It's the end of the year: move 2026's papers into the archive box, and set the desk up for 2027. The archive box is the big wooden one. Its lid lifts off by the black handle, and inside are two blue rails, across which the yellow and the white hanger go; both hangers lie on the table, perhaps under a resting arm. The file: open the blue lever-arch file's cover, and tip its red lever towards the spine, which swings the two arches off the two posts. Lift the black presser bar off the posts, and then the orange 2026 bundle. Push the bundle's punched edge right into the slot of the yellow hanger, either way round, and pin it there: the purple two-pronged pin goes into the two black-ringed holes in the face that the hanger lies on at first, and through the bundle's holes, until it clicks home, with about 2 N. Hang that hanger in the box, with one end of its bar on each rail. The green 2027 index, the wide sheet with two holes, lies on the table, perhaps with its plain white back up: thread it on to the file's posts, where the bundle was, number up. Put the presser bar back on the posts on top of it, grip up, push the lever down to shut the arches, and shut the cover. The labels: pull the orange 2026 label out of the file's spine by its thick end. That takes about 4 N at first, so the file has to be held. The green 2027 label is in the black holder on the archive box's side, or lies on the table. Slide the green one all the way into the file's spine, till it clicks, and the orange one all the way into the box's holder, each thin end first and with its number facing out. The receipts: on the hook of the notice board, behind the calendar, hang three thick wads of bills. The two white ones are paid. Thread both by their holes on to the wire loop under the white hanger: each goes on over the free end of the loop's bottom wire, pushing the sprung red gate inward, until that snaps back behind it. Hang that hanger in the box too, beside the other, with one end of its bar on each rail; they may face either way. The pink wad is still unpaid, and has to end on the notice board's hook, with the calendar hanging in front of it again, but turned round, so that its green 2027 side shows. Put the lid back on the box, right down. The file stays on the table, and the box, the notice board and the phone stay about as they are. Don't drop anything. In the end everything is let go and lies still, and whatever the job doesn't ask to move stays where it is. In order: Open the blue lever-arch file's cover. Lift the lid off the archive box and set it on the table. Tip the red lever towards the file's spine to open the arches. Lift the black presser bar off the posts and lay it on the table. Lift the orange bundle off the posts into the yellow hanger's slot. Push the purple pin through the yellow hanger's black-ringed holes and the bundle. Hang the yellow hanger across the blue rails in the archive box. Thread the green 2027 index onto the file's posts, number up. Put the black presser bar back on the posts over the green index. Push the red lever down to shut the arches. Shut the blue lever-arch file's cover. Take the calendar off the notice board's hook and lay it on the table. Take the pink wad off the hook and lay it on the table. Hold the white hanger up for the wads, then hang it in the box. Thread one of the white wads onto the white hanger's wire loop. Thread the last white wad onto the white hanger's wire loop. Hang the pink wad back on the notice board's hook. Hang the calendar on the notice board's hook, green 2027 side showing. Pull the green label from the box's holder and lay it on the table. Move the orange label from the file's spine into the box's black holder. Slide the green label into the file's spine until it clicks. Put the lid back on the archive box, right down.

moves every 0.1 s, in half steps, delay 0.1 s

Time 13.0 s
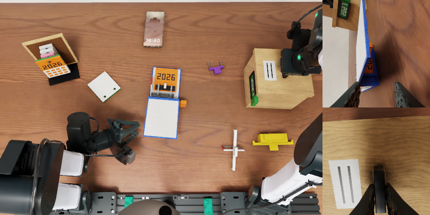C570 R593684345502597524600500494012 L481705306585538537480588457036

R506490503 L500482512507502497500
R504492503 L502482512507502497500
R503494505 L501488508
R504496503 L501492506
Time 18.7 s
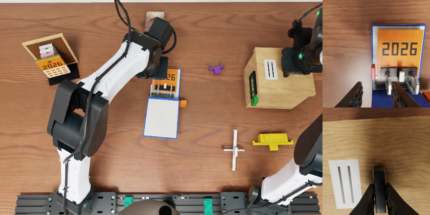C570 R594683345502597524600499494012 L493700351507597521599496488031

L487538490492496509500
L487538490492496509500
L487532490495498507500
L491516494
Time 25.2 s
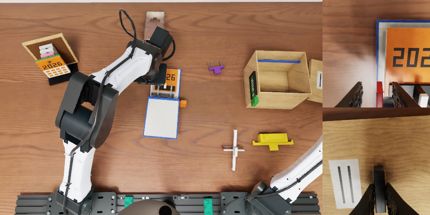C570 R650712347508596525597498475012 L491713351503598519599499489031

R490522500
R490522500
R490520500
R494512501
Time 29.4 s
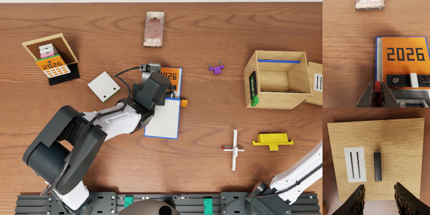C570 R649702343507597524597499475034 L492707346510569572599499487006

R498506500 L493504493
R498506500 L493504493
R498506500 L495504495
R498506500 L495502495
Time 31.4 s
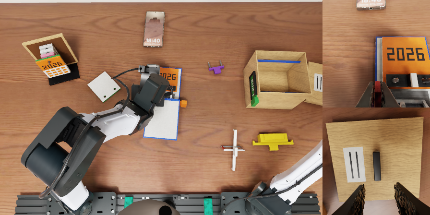C570 R649702343507597524597499474034 L491707346510568572599499487006

R498504500 L498500500500500500521
L502498502502500500515
L511488510505500497500
L510488512
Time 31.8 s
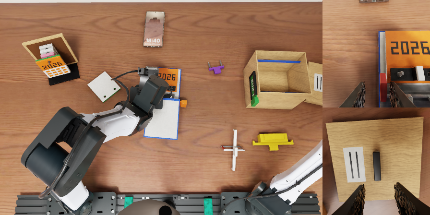C570 R649702343507597524597499474034 L490709344508570571599501488026

L508488511
L508488511
L508488511
L507490509
L507490509
L505492507
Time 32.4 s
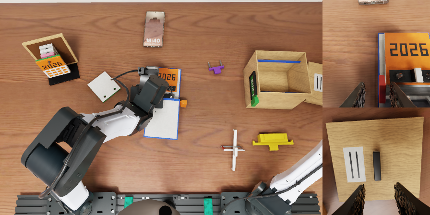C570 R649702343507597524597499474034 L490708344509570571599500488026

L503496505
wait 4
L498496489
L496490477496498499500
L494486475
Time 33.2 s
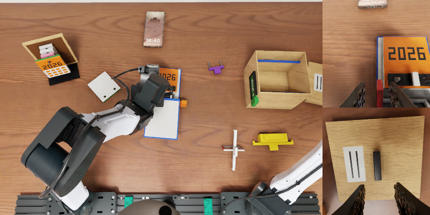C570 R649702343507597524597499474034 L490707345509569572599500488026

L496480475
L496462461
L492450440
L504458464484500497500
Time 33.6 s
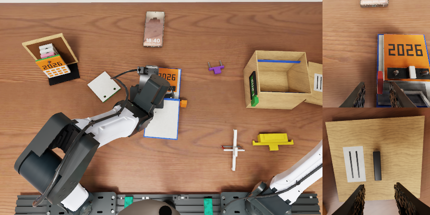C570 R649702343507597524597499474034 L490704342508570571599499489026

L514474500468498497500
L528484525458498495500
L536482530457500491500
L531486521455500491500
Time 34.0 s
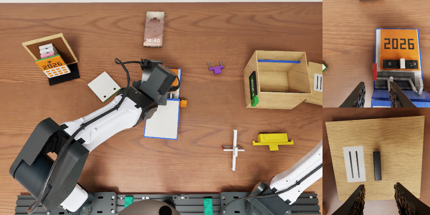C570 R649702343507597524597499474034 L492698340505581558600501490026

L532486517453500490500
L534484518451500490500
L534486518451500490500
L536494518451502490500
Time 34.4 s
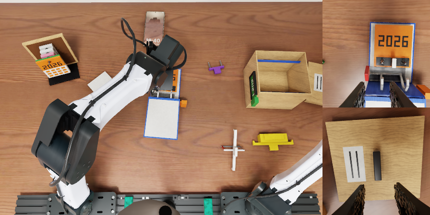C570 R649702343507597524597499474034 L496694344503594535600500491026

L534502516453506492500
L534530516453504490500
L532548513457504491500
L523548506465502490500
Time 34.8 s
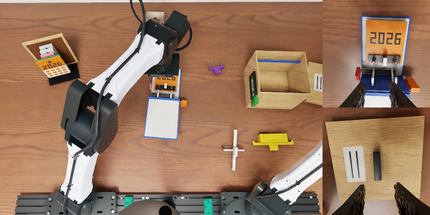C570 R649702343507597524597499474034 L500694348503599512600498493026

L511542492475502494500
L501530484483502495500
L501522484490506498500
L503522482493508503500
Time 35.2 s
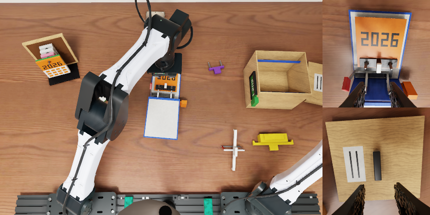C570 R649702343507597524597499474034 L503700349504600502600496493026

L501528480493508505500
L499534480493506505500
L496540477491506505500
L496540475491506507500
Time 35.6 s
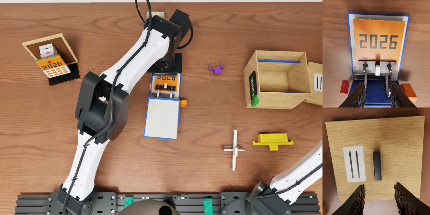C570 R649702343507597524597499474034 L503701349505600503600495493026

L498538477493508507500
L500538478493508507500
L496536475493506507500
L494532477491506507500
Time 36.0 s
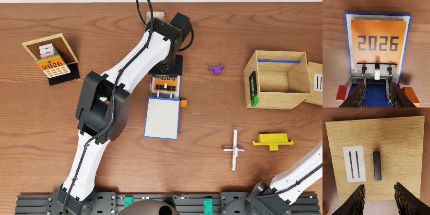C570 R649702343507597524597499474034 L504703349504600504600496492026

L494528477491506507500
L495524479491506505500
L493524479491506505500
L496524477491506505500
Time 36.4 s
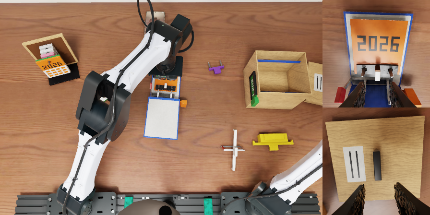C570 R649702343507597524597499474034 L503704349503600504600497492026

L497518481491504503500
L500512488496504501500
L499508492
L499506494
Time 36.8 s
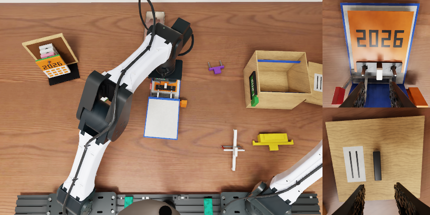C570 R649702343507597524597499474034 L503707346502600501599498490026

hold
hold
L502498500
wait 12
L504508501
L506520499500500502500
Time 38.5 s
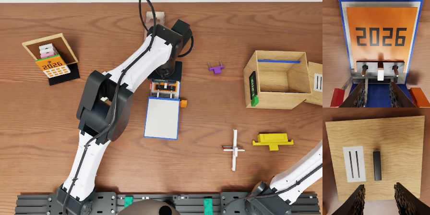C570 R649702343507597524597499474034 L502707346501600501599499489026

L507520497
L503526496
L501534496
L499538496
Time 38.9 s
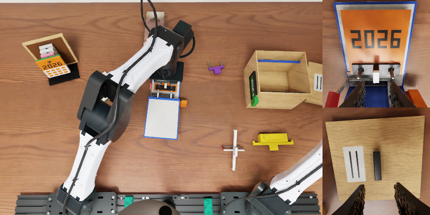C570 R649702343507597524597499474034 L504708346502600502599498488026

L497532493495498505500
L497530495495498503500
L498530498
L497526495
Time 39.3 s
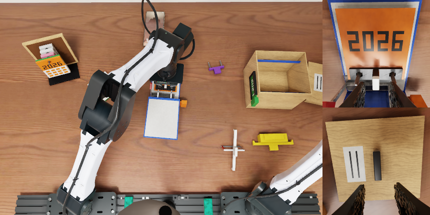C570 R649702343507597524597499474034 L504711346502600502599498488026

L497528495
L497528495
L496526497
L497522495
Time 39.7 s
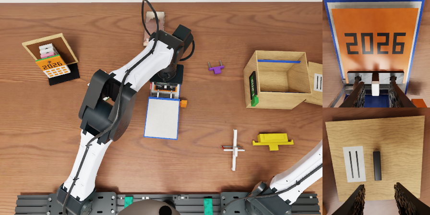C570 R649702343507597524597499474034 L504713346502600502599498488026

L496520497
L496518497
L496518497
L496518497
L498516498
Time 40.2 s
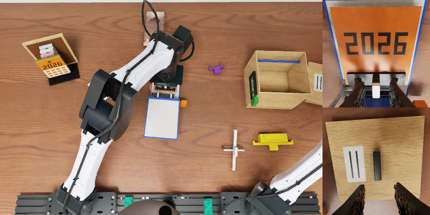C570 R649702343507597524597499474034 L504714346502600501599499488026

L498508500
hold
hold
L500498500502500500474
